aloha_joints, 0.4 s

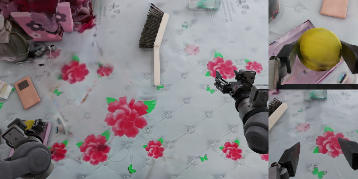R joints -95 -20 46 127 111 5 40, 552 -290 162, 87 4 -49, 4 -100 -1, 66. L joints 79 31 -17 -139 -140 -34 -62, 357 464 83, 49 53 -70, 73 -68 0, 63. Camera 154 2 855, 43 6 -90, 3 -100 -6
[1.371, 0.550, -0.300, -2.428, -2.447, -0.598, -1.081, 0.72, -1.665, -0.346, 0.803, 2.219, 1.938, 0.092, 0.698, 0.75]

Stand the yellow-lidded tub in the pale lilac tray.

[1.388, 0.468, -0.259, -2.414, -2.338, -0.594, -1.115, 0.26, -1.903, -0.594, 1.001, 2.192, 2.095, 0.238, 0.789, 0.75]
